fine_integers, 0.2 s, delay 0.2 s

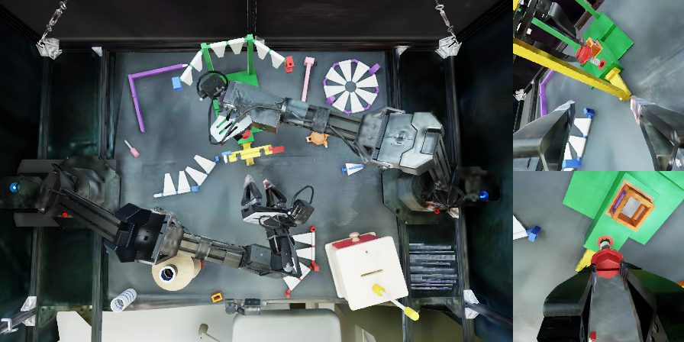R 155 20 95, -6 -5 -100, 65 -76 0, 23. L 22 -15 101, 92 19 -36, -13 -70 -70, 58. Camera -20 6 857, 9 -2 -100, -1 -100 2
15490,1958,9465,29185,10889,-1104,2292,2194,-1520,10140,-20846,7030,-13098,5800

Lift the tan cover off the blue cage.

15516,1913,8775,29076,10836,-1191,0,2169,-1500,10129,-20847,7031,-13099,5904
